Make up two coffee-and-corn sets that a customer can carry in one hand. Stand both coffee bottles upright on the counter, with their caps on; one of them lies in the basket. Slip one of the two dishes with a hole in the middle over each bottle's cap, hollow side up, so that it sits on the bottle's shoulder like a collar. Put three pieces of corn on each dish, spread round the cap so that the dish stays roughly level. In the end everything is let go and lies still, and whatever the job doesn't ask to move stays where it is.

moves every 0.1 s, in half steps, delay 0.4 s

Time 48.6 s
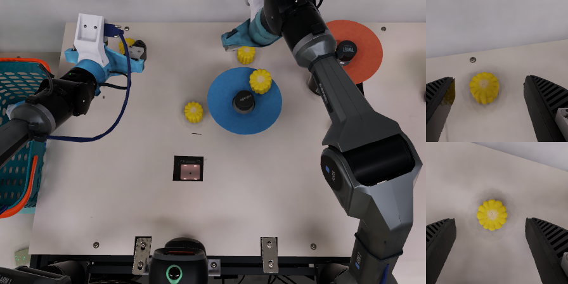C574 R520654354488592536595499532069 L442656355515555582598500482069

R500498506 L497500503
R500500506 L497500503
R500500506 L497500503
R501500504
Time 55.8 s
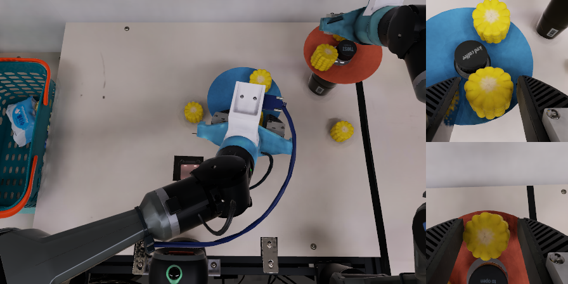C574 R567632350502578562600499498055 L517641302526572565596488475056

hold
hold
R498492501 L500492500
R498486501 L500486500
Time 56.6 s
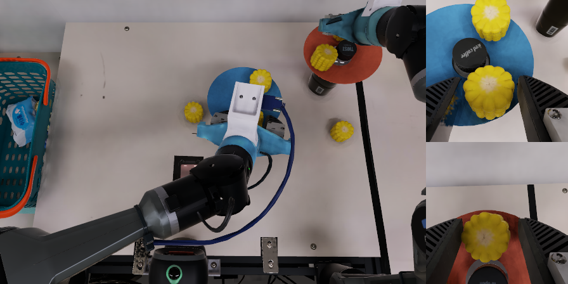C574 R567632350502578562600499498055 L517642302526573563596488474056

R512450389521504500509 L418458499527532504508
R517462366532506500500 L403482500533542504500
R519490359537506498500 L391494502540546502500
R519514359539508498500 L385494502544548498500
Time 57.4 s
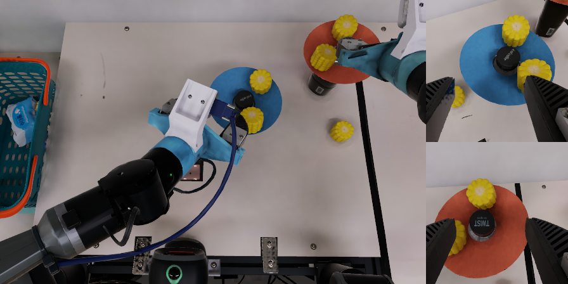C574 R570620323505565576600499494069 L494632302544559567585496447070

R509626443502504499500 L490596547503542497500
R509624449497504499500 L497598547498540492500
R506598475 L509582535497530490500
R505578496 L519562527499520492500
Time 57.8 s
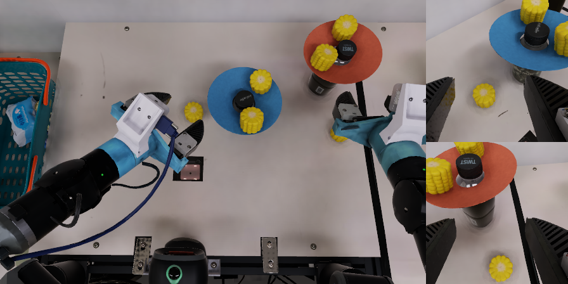C574 R572638305508557582600500490069 L482642307559551563571505430070

R502540508 L521530518503510495500
R500514506 L513508515503504495500
R499504503 L506496513
R499504498 L506494511
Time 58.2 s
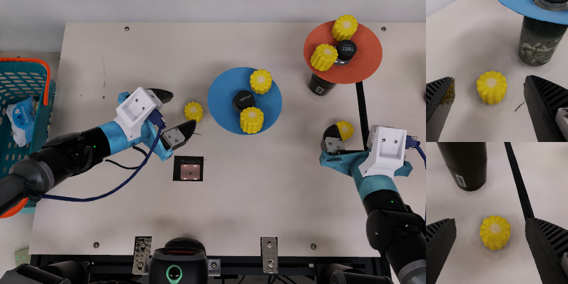C574 R573657299510559580599500488069 L481658313570551550558500418070

R499506496 L505496509
R499506496 L505498509
R499506496 L504498505
R499504498 L503498503
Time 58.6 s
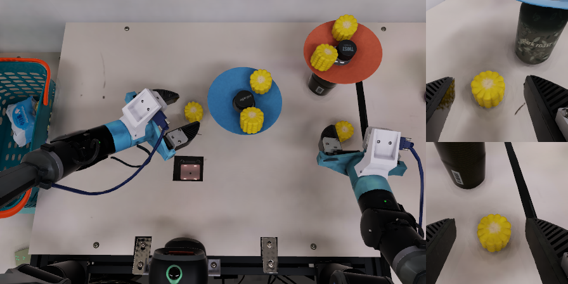C574 R573658300510557582599500488069 L482660313572550549556501417070

hold
hold
hold
hold
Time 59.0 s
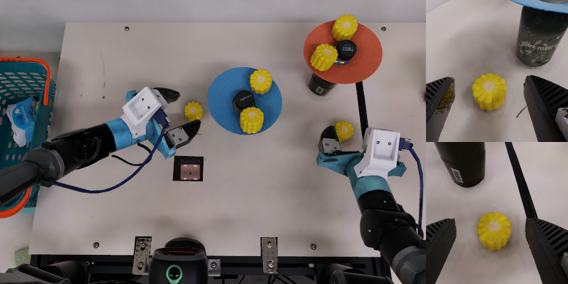C574 R573659300510558581599500488069 L483659314572549549556500417070

R506518513500502500500 L508522506
R512536525500504500500 L517544513
R512546532 L525556517
R511546532 L528554516
R507532527 L525538513
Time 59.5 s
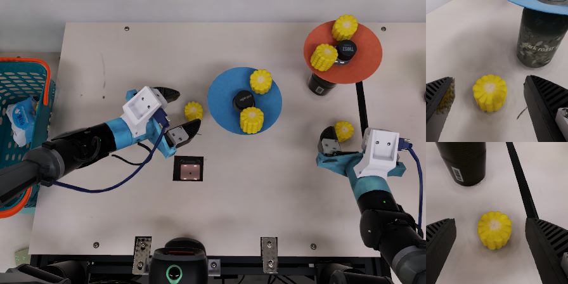C574 R573660300510558581599499488069 L483660315572549549557499418070

R507520521 L520528510
R505506515504502501460 L512512505503502501460
R506498511504502501460 L508504499503502501460
R505492509504502499460 L506498498503502501460
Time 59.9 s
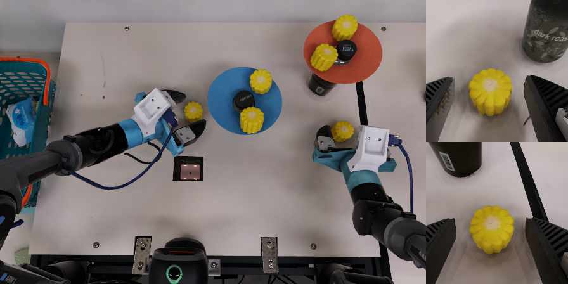C574 R574669304510559580599500488069 L486669318571550549557499418070

R505492509502502499460 L505498496502502499460
R502492508502502499460 L505498496502502499460
R502492508502500499460 L505496496502502499460
R502488506 L505490496
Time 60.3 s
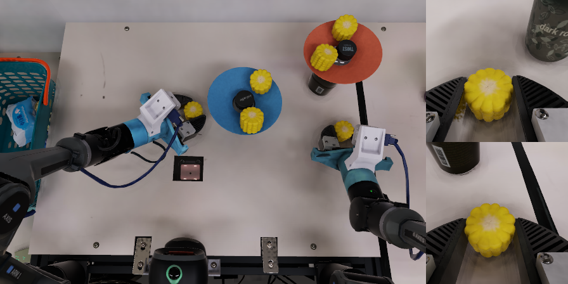C574 R574670305510559580599500487042 L487671319571549550557499418042

R499484504 L503484497
R501460502 L495448497504498505490
R502440499 L487414498509496510490
R510408497499498490490 L469402502522486529490
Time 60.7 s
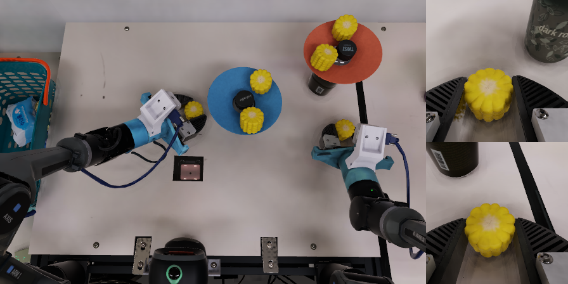C574 R575669306511558581599500487042 L488671318572549550557500418042

R519388494498496482490 L451408505532478546490
R526374489494492475490 L454408502532478553490
R530370488492492475490 L461406498523480551490
R528376489487488479490 L475400495509488539490
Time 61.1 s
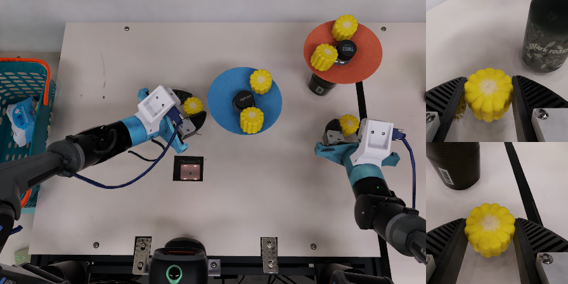C574 R575660307511557582599499487042 L487660319569549554558507419042

R518418490487488485490 L482428497501492523490
R509416495486482488490 L487428498493498517490
R484420522481466494490 L504436494479512513490
R469412546475450494490 L525428488470524510490
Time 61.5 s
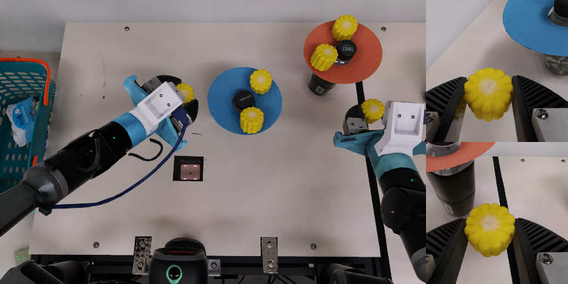C574 R580639307516556581598485491042 L482643320549554568559537428042

R464438571472438499490 L561444480465544501490
R470468581468434504490 L580474476461556496490
R481494578472440505490 L582504475463560491490
R489504569477446507490 L577514473468558487490
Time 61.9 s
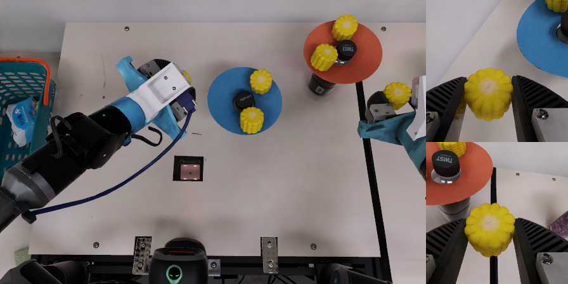C574 R581623311508562578598479507042 L483631320546562563554536424042

R491516543485462507490 L553518476479542488490
R491522524491474505490 L536522482486528490490
R489518506497486503490 L517516486492516494490
R490508501499492503490 L505508490495508497490
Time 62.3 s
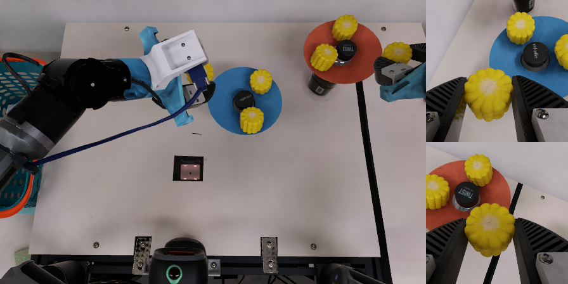C574 R579619326483573566590485540042 L496627319564569535530519407042

R491500497 L499500492
R492500496 L499498492
R492500496 L498498492
R492500496 L498498492
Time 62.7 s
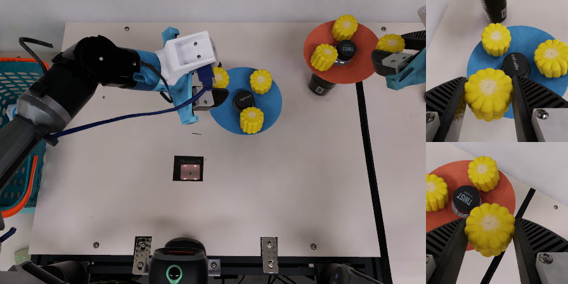C574 R579622329476575562586487549042 L501631318570567524520514403042

R494500496 L498498494
R497500497 L499498496
hold
hold
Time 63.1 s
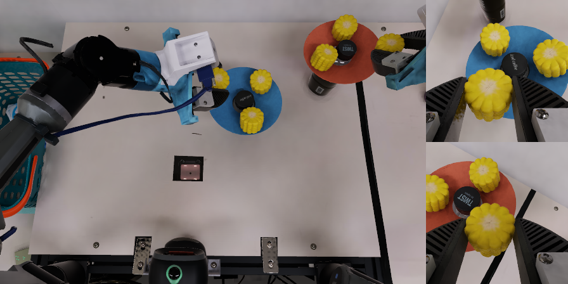C574 R578622329475575562586488550042 L501631317570568523520513403042

hold
hold
R494518506 L512514498
R487536511 L525528498
